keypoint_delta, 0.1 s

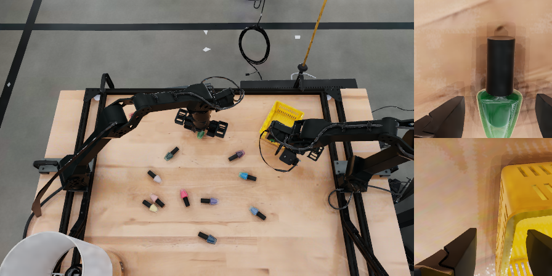R 284 978 427, 7 90 43, -86 -16 48, 28. L -33 1014 471, -3 100 -1, 94 3 -33, 41. Camera 1031, -1 91 41, 100 1 0

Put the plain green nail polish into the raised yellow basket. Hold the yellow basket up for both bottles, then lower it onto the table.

R500504501475496514524505487 L500502500462500514539502487
